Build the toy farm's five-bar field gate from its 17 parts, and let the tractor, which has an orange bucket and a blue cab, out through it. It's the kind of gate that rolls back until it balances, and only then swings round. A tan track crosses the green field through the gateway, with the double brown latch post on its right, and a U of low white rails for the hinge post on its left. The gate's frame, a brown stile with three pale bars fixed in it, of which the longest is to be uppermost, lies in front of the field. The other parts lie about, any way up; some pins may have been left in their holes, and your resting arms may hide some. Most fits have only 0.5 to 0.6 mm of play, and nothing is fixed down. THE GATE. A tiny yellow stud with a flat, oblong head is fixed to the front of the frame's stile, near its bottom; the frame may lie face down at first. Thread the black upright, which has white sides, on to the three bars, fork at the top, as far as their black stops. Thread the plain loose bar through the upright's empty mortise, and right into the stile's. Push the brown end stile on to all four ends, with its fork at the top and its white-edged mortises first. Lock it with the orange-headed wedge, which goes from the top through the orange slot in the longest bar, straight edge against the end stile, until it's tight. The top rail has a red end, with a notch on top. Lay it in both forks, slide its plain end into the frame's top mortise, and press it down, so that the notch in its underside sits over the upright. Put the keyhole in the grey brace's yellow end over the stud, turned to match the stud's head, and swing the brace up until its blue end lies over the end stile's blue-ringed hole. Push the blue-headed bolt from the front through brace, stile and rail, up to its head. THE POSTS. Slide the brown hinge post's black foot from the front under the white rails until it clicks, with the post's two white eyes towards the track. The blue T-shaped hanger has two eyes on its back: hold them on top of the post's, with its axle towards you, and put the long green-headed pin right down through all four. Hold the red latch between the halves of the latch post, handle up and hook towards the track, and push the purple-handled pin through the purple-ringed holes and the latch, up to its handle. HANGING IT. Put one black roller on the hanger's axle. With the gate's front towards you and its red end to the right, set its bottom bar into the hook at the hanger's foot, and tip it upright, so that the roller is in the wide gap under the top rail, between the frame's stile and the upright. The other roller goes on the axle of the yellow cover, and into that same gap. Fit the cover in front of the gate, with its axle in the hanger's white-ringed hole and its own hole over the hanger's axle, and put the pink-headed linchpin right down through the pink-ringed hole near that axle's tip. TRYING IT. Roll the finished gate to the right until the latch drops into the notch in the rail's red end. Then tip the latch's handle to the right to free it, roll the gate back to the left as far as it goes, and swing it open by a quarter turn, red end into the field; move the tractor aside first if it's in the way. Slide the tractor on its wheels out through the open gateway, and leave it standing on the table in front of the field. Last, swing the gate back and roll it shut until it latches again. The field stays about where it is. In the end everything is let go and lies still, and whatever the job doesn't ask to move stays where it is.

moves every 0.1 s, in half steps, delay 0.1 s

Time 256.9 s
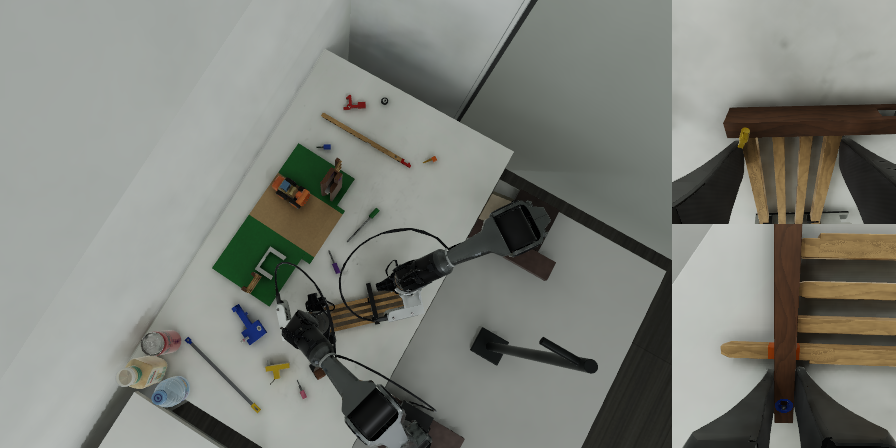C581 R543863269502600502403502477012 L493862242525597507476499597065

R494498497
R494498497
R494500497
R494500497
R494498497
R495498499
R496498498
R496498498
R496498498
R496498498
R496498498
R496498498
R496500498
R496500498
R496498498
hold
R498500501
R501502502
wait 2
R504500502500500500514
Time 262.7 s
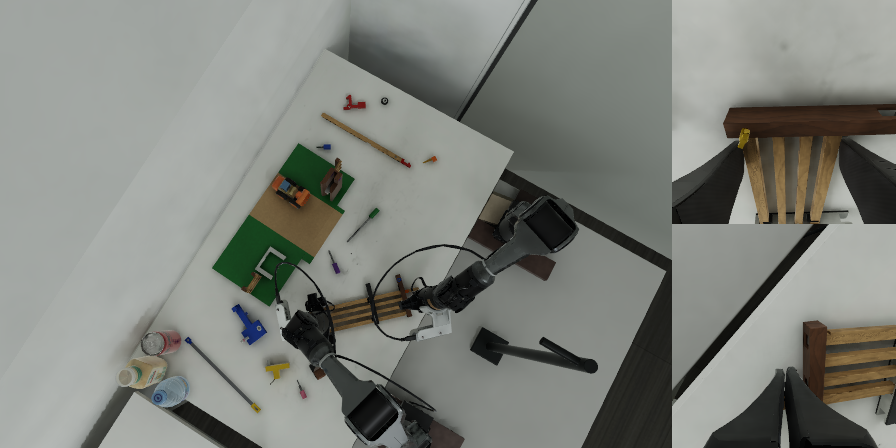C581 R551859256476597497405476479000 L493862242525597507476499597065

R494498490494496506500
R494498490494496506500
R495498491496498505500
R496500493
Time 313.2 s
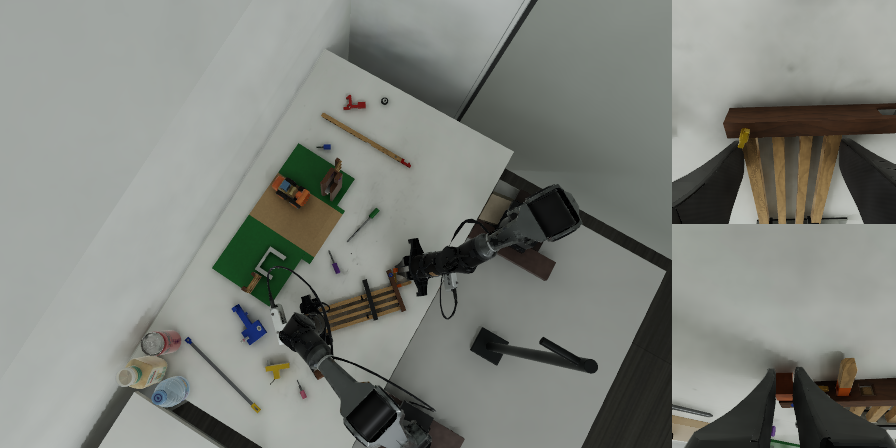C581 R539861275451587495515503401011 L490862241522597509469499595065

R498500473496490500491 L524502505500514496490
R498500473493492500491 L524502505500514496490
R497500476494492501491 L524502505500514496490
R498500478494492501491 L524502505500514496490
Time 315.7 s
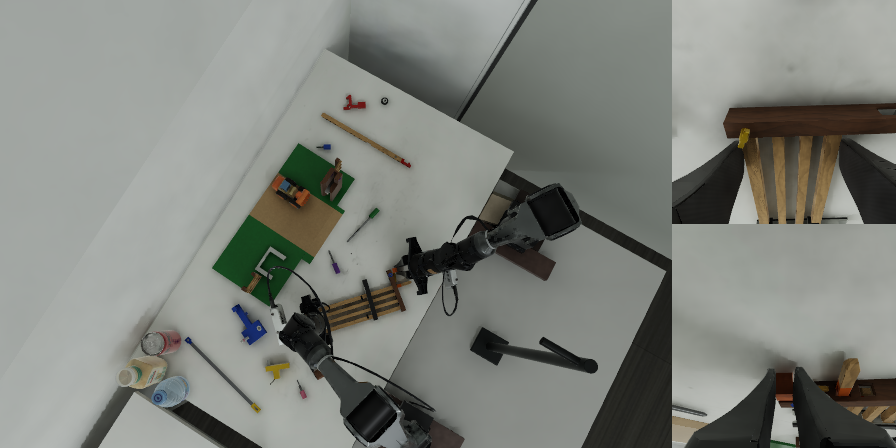C581 R539861275451587492520501402011 L490862241522597509469499595065

R491498505494500501491 L524502505500514496490
R490498506 L524502505500516496490
R492498502 L524502505500516496490
R494498501 L525502504500518496490
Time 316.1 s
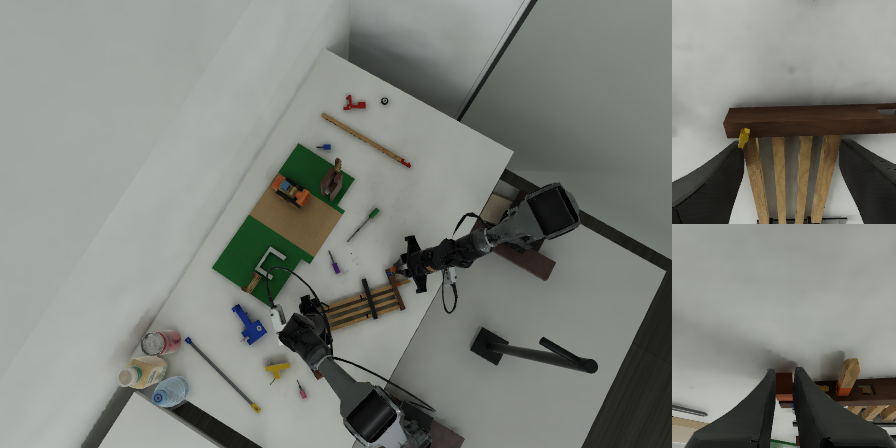C581 R538861276451587490521500402011 L490862241522597509467499595065

R496498500 L525502504500518496490
R496498500 L525502504500518496490
R496498500 L525502504500518496490
R496498500 L525502504500518496490
R496498500 L525502504500518496490
R496498500 L525502504500518496490
R496498500 L525502504500518496490
R496498500 L525502504500518496490
R496498500 L525502504500518496490
R496498500 L525502504500518496490
R496498500 L525502504500518496490
R501498502 L525502504500518496490
R508496505 L525502504500518496490
R513496506 L525502504500518496490
R518496508 L525502504500518496490
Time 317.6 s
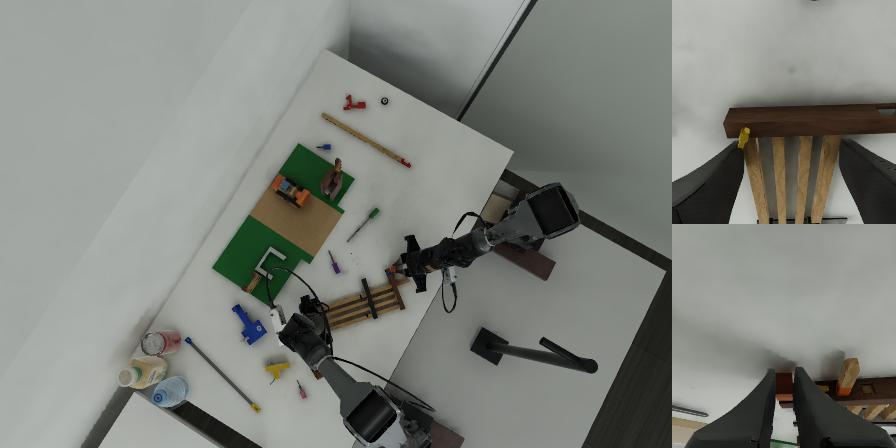C581 R538861276451587490520499402011 L490862241522597509468499595065

R518496503 L524502505500516496490
R520494502 L523502503498512497490
R524496502 L521502504498506497490
R524498502 L519502505498504497490
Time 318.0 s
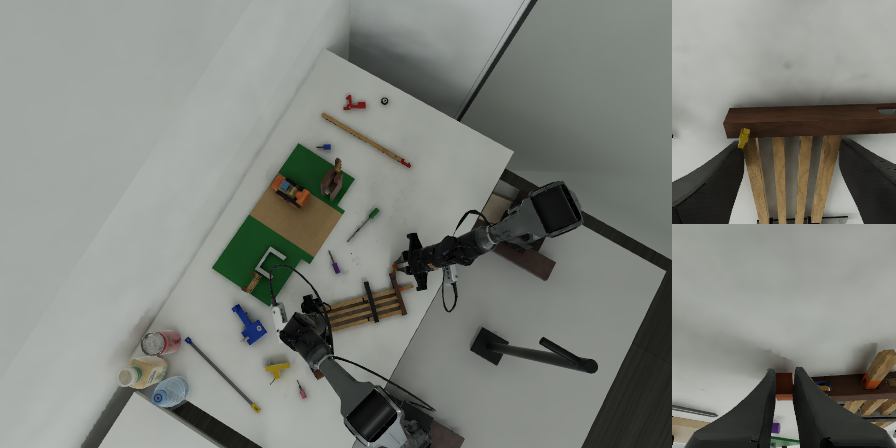C581 R539860277451586490517498401011 L490862241522597508473498596065

R521498499 L519502505498504497490
R515500498 L519502505498504497490
R515502498 L518502503497504495490
R515502498502494499491 L518502503500504496490
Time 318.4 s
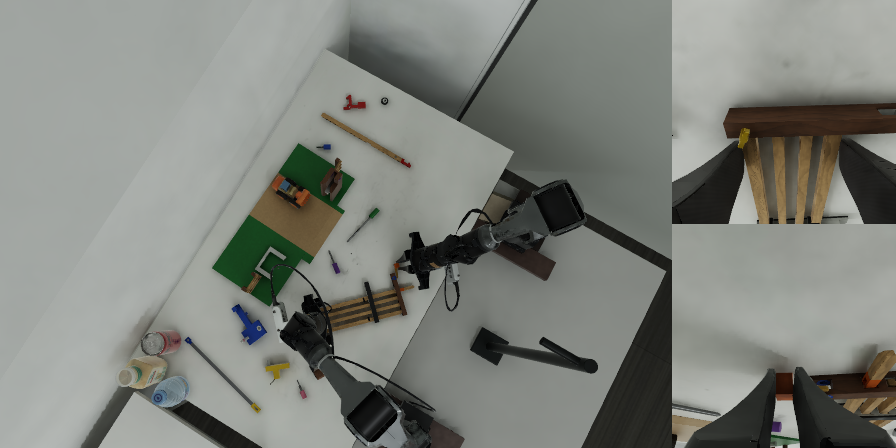C581 R540860278450586490516498401011 L491862241522597508474498596065

R515502498502494499491 L518502503
R512502497 L518502503498504497490
R507500496 L518502503497504495490
R504500495 L518502503
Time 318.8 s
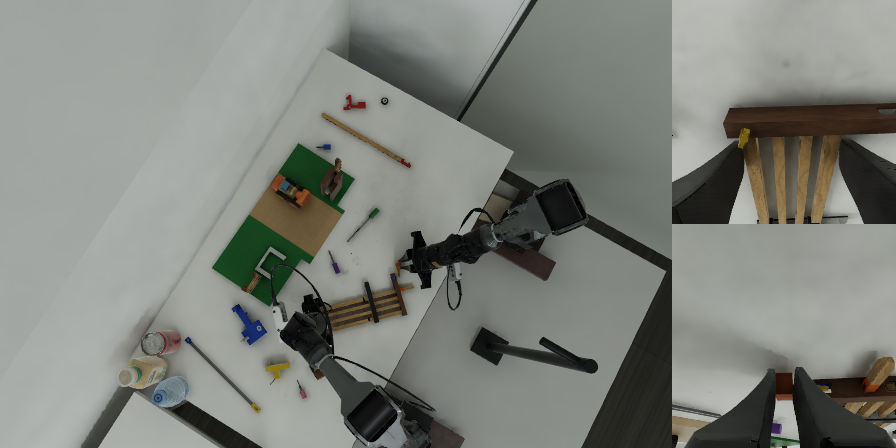C581 R541860278451586490517499402011 L491862241522597508474498597065

R502500496 L518502503
L518502503
L518502503
L518502503
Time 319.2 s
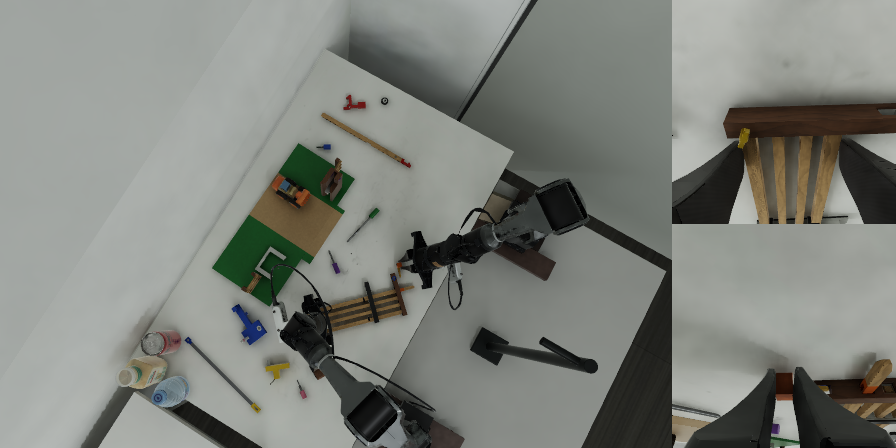C581 R542860278451586490518499402011 L491862241522597508474498597065

L518502503
L519500505
L522500506
L525500506
L526500505
L529500506
L530500508
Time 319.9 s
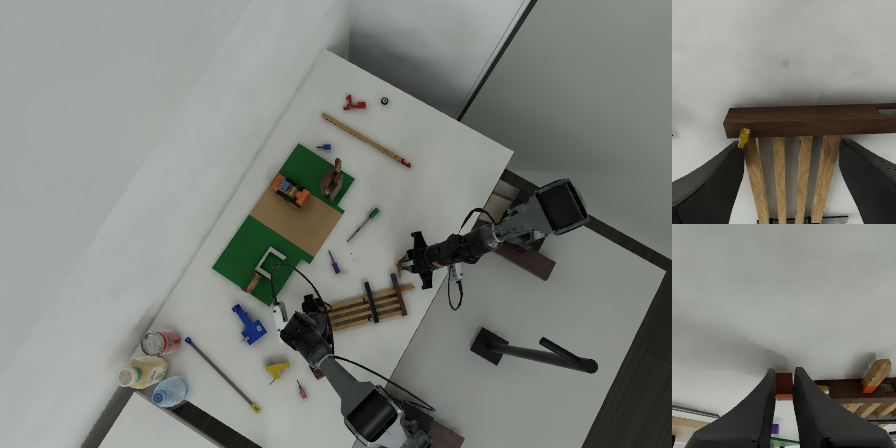C581 R542860278451586490518499402011 L491862241522597508474498597065

L529500506
L525500504
L524500502
L524500502
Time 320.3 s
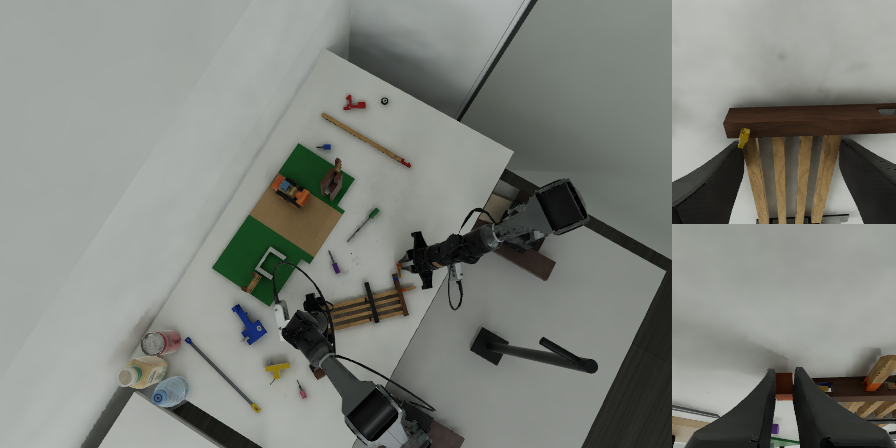C581 R542860278451586489518499402011 L492862242522597507475498597065

L524500502
L523500503
L524500502
L523500503
L523500503
L524500502
L523500503
L523500503
L523500503
R501500497 L523500503
R502500496 L523500503
R505500492 L524498502
R508502490 L527498503
R511502491 L527498503
R512502493 L527498503
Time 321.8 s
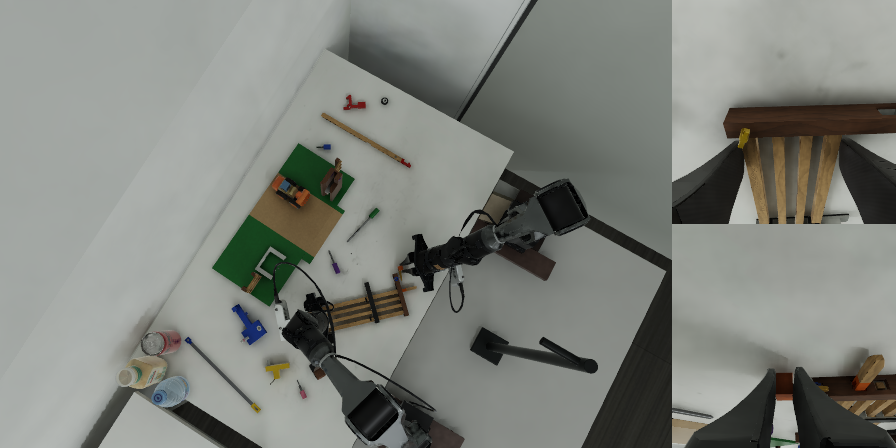C581 R543860276451586488519497402011 L492862242522597507476498597065

R508502498 L527498503
R505502501 L527496503
R505502501504504500491 L527496503
R504502507506504499491 L526496501
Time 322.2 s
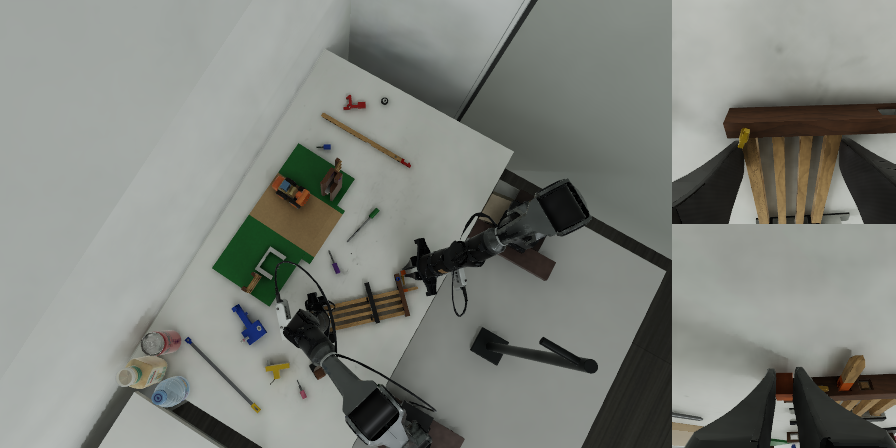C581 R544860273451586486520496402011 L493862242522597507477498597065

R501502509506504499491 L524496502
R500500512505502501491 L523496500
R497500511 L522496501
R497500511 L522496501
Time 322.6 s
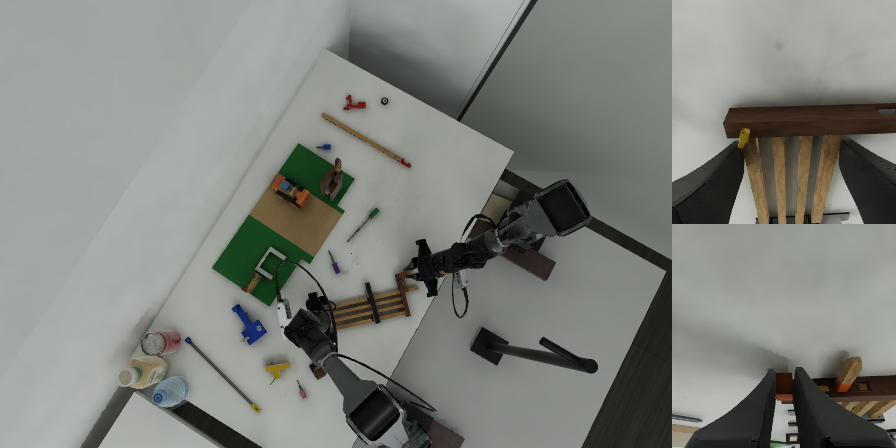C581 R545860273451586487519496402011 L493862242522597507477498597065

R499500510 L522496501
R499502510 L522496501
R500500507 L522496501
R500500504 L522496501
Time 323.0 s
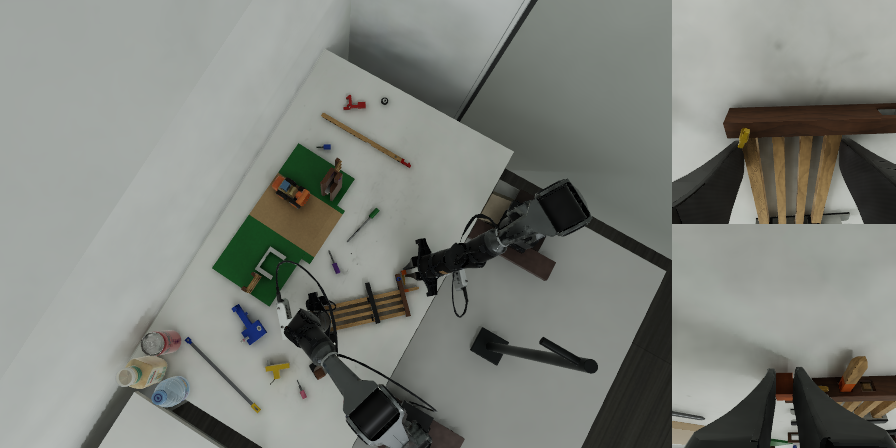C581 R545860274451586488519498402011 L493862242522597507477498597065

L522496501
L522496501
L522496501
L522496501
R499500498 L519498501
R500502496 L517498502
R499504494 L514498501
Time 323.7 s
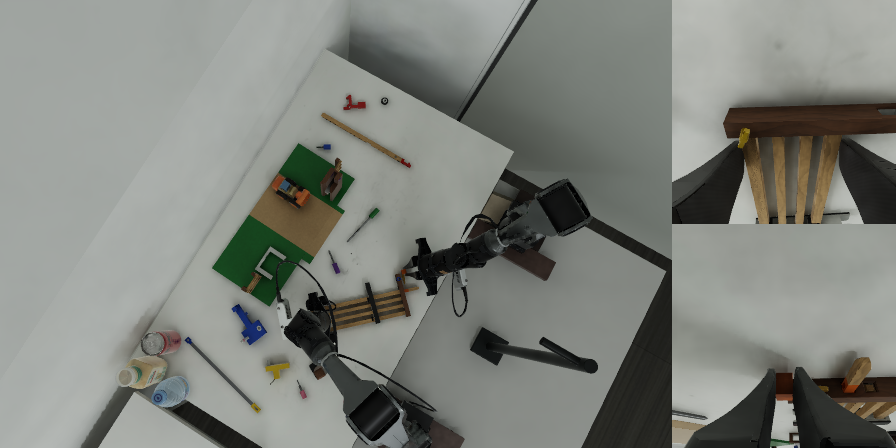C581 R545860274451586489519498402011 L493862242522597507477498597065

R498504489 L512500500
R497506490 L510500501
R497506490 L507500500
R496504493 L507500500
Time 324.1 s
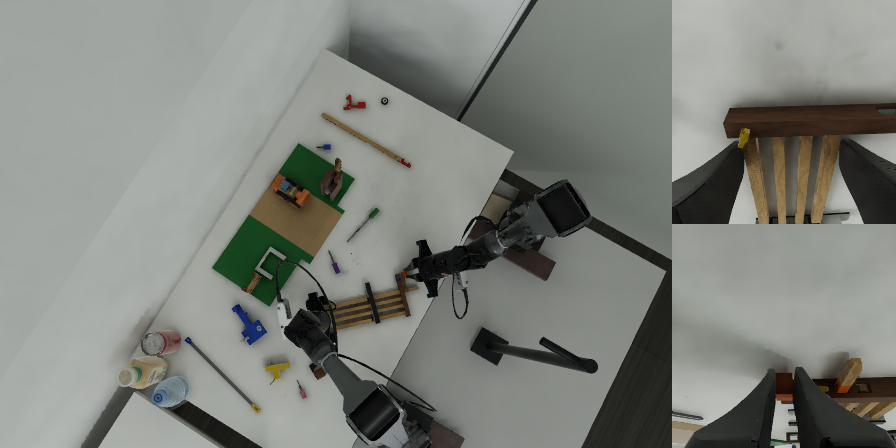C581 R545860273450586488519498402011 L493862242522597507477498597065

R495502496 L507500500
R494502497 L507500500
R492502498 L507500500
R492502498 L507500500
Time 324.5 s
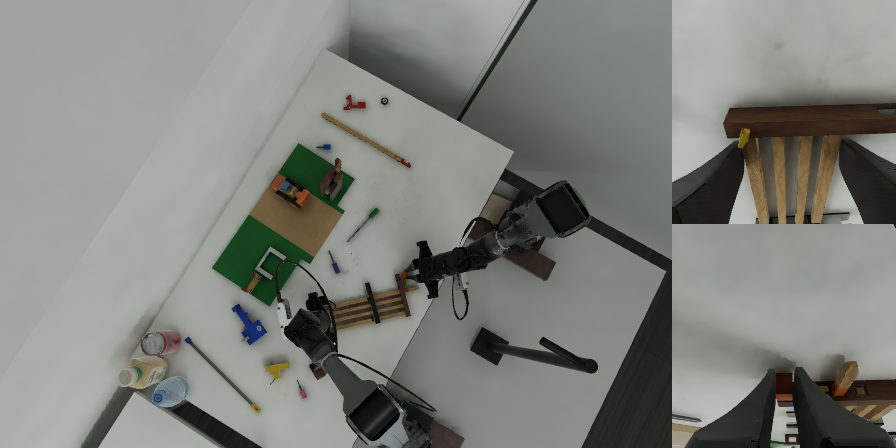C581 R545861272451586489519498402011 L493862242522597507477499597065

R493500500 L507500500
R495500499 L507500500
L507500500
L507500500
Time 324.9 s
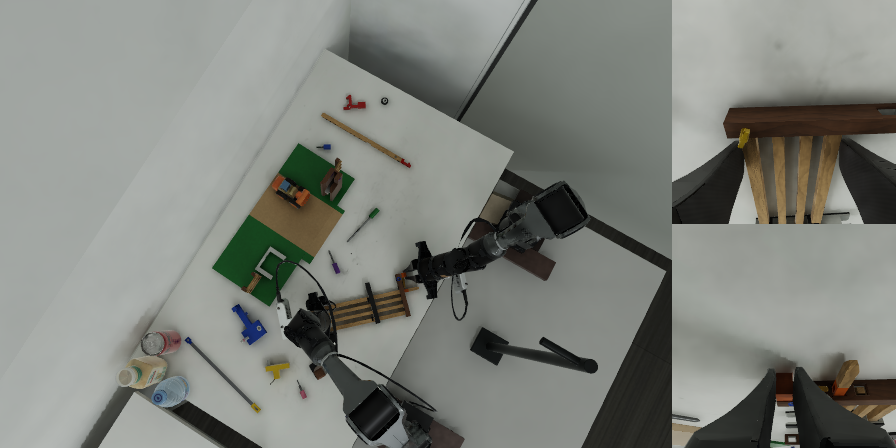C581 R545861272451586489519498402011 L493862242523597507477499597065

L507500500
L507500500
L507500500
L507500500
R501500497 L507500500
R502500492 L507500500
R502500487 L507500500
R504500486 L507500500
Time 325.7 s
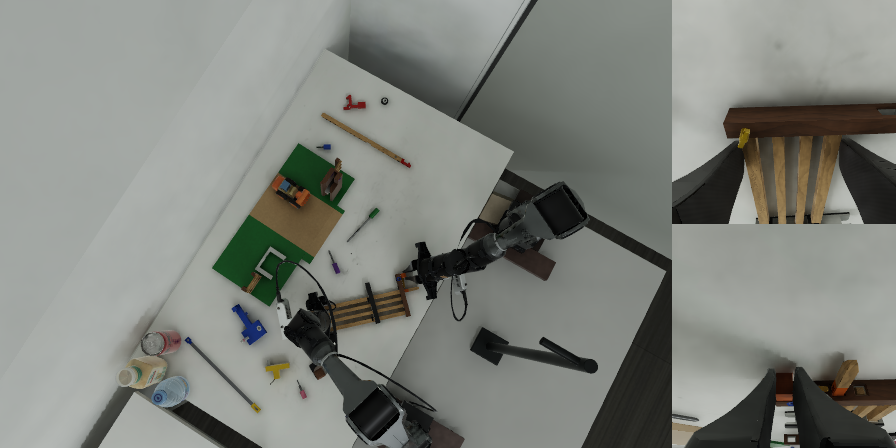C581 R544861271450586489519499402011 L493862242523597507477499597065

R504500486 L507500500
R504500486 L507500500
R504500484 L507500500
R504500484 L507500500
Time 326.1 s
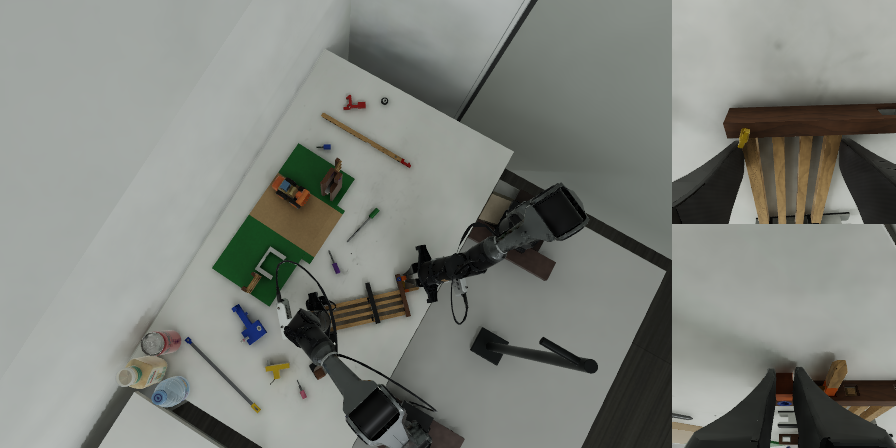C581 R545861269450586490520500402011 L493862242523597507477499597065

R502500487 L507500500
R502500492 L507500500
R501500495 L507500500
R501500495 L507500500
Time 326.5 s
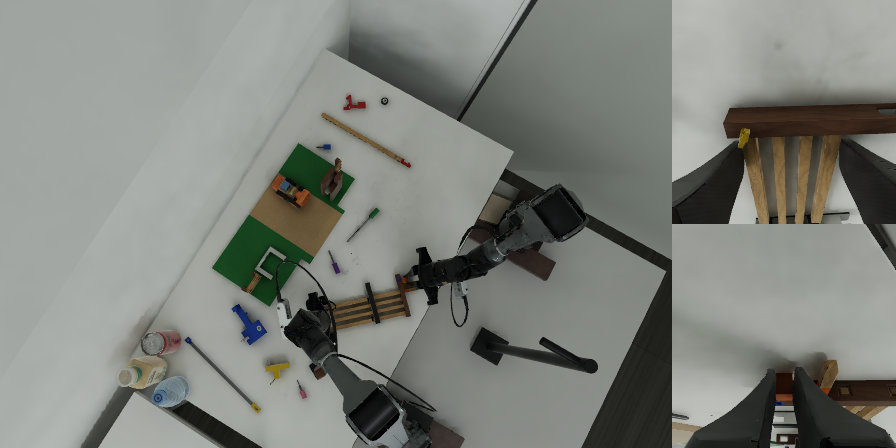C581 R545861268450586490520500402011 L493862242523597507477499597065

R501500495 L507500500
R501500495 L507500500
R500500496 L507500500
R500500496 L507500500
L507500500
L507500500
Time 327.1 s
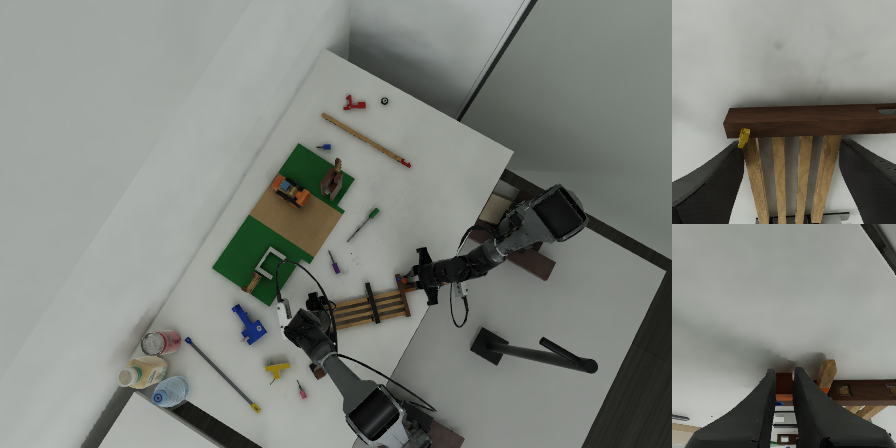C581 R545861268450586490519499402011 L493862242523597507477499597065

L507500500
L507500500
L507500500
R501500497499500498514 L507500500
R500500500500500500509 L507500500
R500500500500500500505 L507500500
R502500503 L507500500
R502500503 L507500500
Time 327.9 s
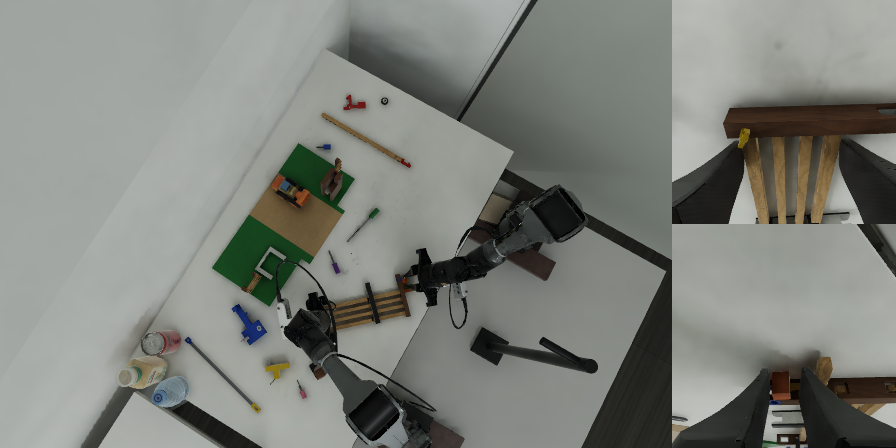C581 R545861268450586489518498402019 L493862242523597507477499597065

R502500503 L507500500
R502500503 L507500500
R503496505 L507500500
R502494508502500499500 L507500500
R504486507 L507500500
R502480503 L507500500
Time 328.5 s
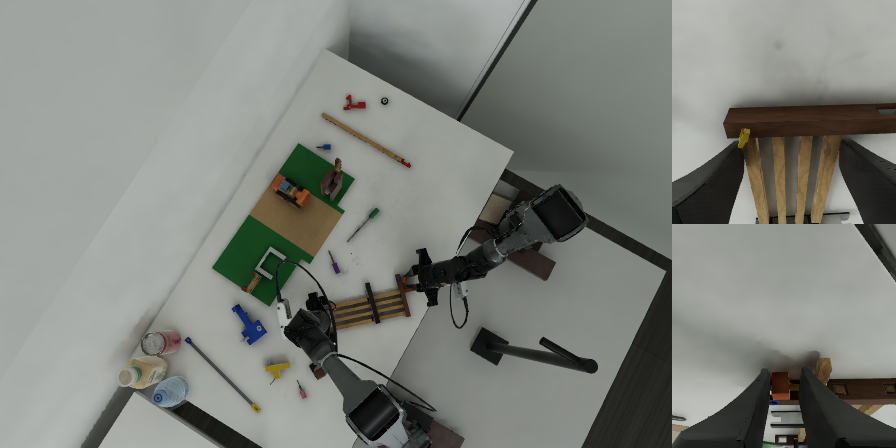C581 R545861267451587489519499402019 L493862242523597507477499597065

R500474504 L507500500
R498470504 L507500500
R498476497 L507500500
R499484491501498502500 L507500500
